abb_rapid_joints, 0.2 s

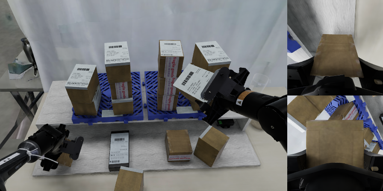R joints 9 59 -77 -5 53 -35, 285 -191 427, 81 28 -51, -56 61 -56, 78. L joints -11 80 -42 28 42 70, 282 318 126, 34 27 -90, -93 19 -30, 90. Camera -131 0 828, 71 -1 -71, -2 -100 0
T_ROB_R: MoveAbsJ [8.6,58.6,-76.6,-5.4,52.7,-34.6], vmax, fine, tool0;
T_ROB_R: g_MoveTo 78.4;
T_ROB_L: MoveAbsJ [-10.8,79.9,-41.5,28.0,42.2,70.1], vmax, fine, tool0;
T_ROB_L: g_MoveTo 89.6;

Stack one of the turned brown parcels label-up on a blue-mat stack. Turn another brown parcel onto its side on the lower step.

T_ROB_R: MoveAbsJ [6.4,59.5,-81.1,-3.8,50.1,-32.3], vmax, fine, tool0;
T_ROB_R: g_MoveTo 60.0;
T_ROB_L: MoveAbsJ [-12.0,80.4,-43.5,30.3,45.2,70.9], vmax, fine, tool0;
T_ROB_L: g_MoveTo 60.0;
